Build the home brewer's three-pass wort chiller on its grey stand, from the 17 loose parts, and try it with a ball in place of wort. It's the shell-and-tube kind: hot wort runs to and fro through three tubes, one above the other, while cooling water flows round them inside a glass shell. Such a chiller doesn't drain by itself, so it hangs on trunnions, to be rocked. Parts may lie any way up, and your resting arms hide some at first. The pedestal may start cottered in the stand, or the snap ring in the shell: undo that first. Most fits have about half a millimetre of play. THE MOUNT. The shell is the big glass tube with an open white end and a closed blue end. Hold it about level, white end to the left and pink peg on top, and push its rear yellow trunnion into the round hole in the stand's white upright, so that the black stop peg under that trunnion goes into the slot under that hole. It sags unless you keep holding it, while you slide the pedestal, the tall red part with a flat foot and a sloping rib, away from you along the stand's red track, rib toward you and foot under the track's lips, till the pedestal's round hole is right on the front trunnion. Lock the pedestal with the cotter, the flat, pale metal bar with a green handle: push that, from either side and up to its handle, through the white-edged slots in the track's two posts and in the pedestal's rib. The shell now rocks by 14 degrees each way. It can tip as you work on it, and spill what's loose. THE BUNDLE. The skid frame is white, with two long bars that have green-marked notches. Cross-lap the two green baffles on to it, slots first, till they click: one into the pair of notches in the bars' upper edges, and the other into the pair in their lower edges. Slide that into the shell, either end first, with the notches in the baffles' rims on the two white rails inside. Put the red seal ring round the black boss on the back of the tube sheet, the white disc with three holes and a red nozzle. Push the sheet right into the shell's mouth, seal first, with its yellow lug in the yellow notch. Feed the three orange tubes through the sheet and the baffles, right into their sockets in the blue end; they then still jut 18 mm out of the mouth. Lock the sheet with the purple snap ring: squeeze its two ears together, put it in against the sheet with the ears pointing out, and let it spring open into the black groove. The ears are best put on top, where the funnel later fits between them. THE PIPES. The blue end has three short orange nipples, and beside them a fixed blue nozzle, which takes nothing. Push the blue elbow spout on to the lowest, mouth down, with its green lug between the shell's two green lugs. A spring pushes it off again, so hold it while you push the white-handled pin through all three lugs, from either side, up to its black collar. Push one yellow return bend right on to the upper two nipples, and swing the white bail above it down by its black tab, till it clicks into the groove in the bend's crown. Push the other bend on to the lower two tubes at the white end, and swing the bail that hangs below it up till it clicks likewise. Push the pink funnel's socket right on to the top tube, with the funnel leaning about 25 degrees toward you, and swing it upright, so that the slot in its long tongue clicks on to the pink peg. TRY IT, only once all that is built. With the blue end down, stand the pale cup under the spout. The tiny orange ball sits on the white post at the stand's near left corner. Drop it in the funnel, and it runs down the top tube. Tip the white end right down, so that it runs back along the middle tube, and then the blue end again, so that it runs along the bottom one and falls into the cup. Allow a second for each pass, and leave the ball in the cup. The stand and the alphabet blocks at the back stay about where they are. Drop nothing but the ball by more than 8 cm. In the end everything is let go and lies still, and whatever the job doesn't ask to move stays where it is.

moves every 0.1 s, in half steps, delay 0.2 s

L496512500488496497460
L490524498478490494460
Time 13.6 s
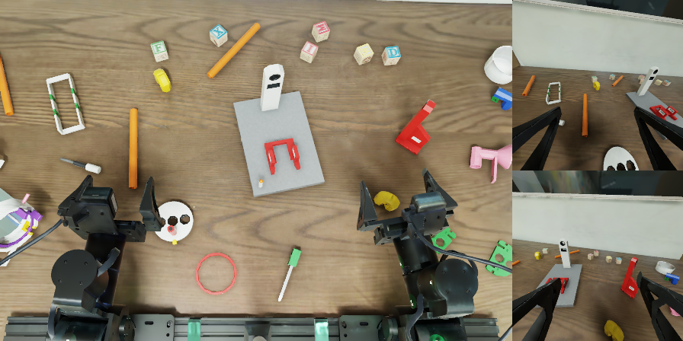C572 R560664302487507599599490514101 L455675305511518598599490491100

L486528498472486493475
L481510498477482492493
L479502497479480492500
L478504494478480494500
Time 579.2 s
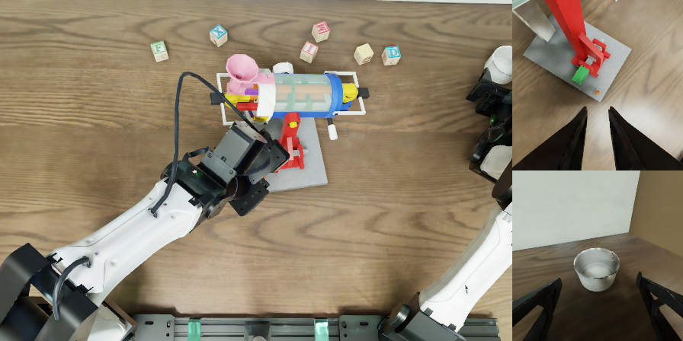C572 R646702377536520591593498464100 L508697305538589526563496423030

R505504536
R502506528
R503506526
R499506517
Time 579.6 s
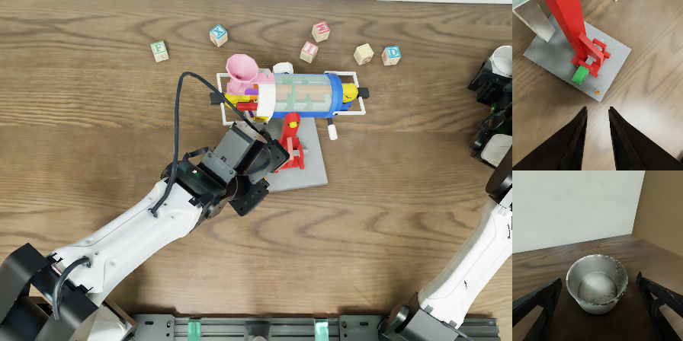C572 R648703383535520591593498464100 L508697305538589526563496423030

R495504511
R493504506
R493504506
R491504505
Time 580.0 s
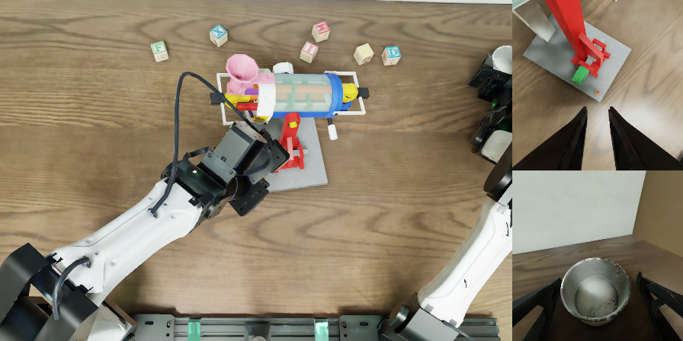C572 R648703385535520591593497464100 L508697305538589526563496423030

R491504505
R494502504
R496502503
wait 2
R500500500502500501494
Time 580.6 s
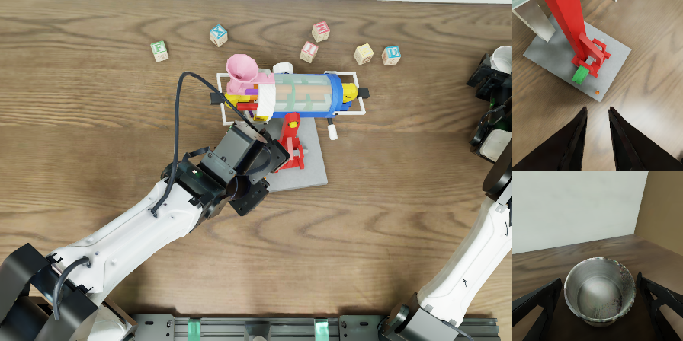C572 R648704385535520591594498465100 L508697305538589526563496423030

R500500500502500501494
R500500500500500500488
R500496500500500500488
R500496500500500500488
R500496500500500500488
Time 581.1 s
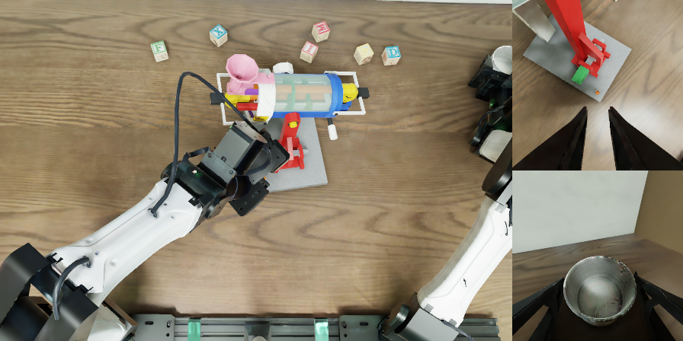C572 R648704385535520591594498465083 L508697305538589526563496423030

R500496500500500500488
R500496500500500500488
R500496500500500500494
R500496500500500500494
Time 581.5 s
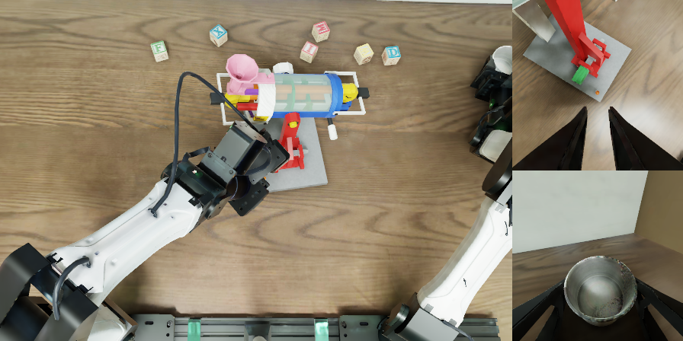C572 R648704385535520591594498465078 L508697305538589526563496423030

R500496500500500500494
R500496500500500500504
R500496500
R500496500
R500496500
R500496500
R500496500
R500496500
hold
R500496500
R500496500
R500496500
hold
R492470494499496497500
R482444487498492495500
R445436481494474488500
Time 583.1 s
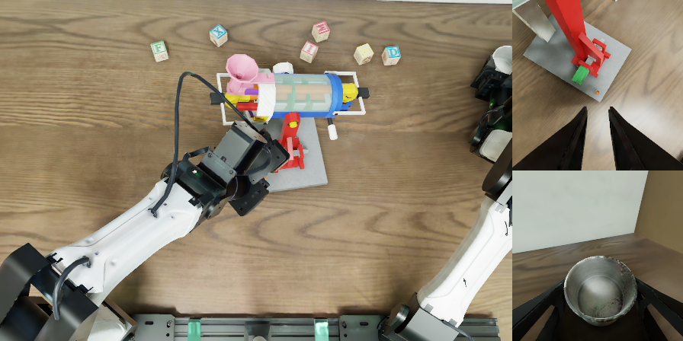C572 R648704385535522591594498465078 L508697305538589526563496423030

R414432481494456484500
R370454476492432480500
R338480467491414478500
R320496454492406479500
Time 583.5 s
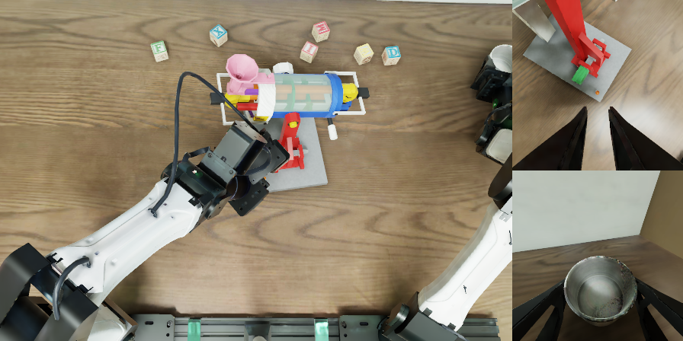C572 R636697380518528594598493483078 L508697305538589526563496423030

R314500445498402481500
R319494434506406487500
R325488426512410493500
R339488419514418498500
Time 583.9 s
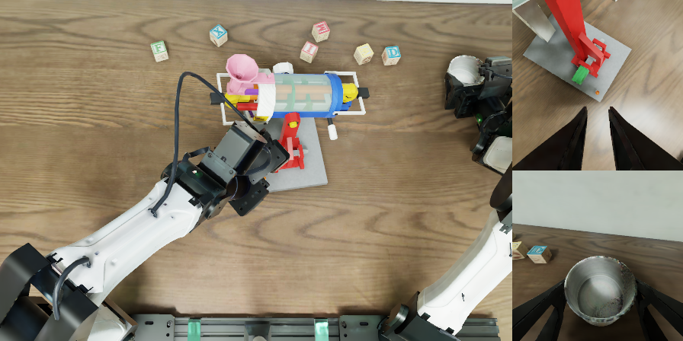C572 R613699372483534592597490522078 L508697305538589526563496423030

R350490415514424504500
R366488414514432509500
R375484414515438511500
R379480409517442515500
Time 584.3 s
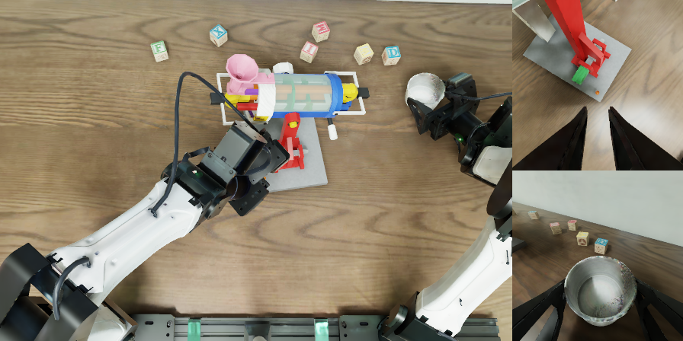C572 R591701359450532581584493554078 L508697305538589526563496423030

R382478404517442519500
R391492417513454519500
R401506433508464520500
R428512466503480512500
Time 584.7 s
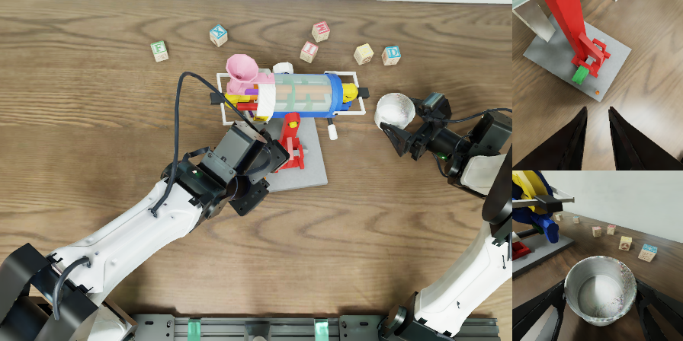C572 R575700346430525567568497573078 L508697305538589526563496423030

R452520488496492509500
R477524493492498507500
R487528490490500506500
R493526486490500506500
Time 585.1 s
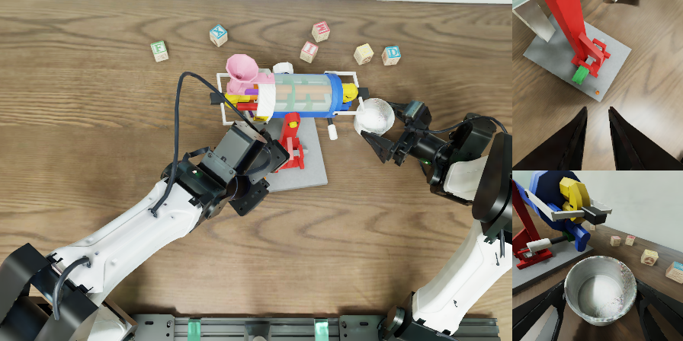C572 R567699345425520563563494578078 L508697305538589526563496423030

R493524486493500506500
R493524486494498504500
R493526486494498504500
R493520488494498504500
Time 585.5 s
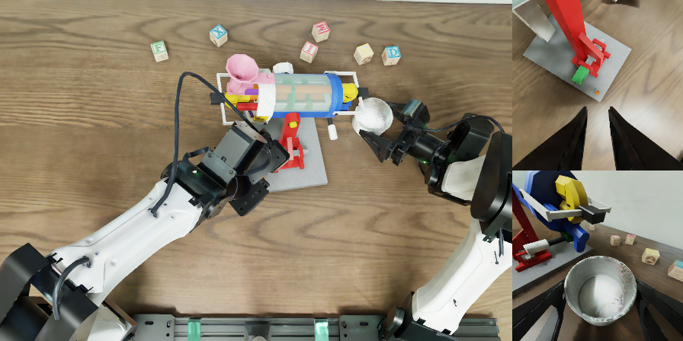C572 R567700344425520563564496577078 L508697305538589526563496423030

R495512491
R497502496
hold
hold
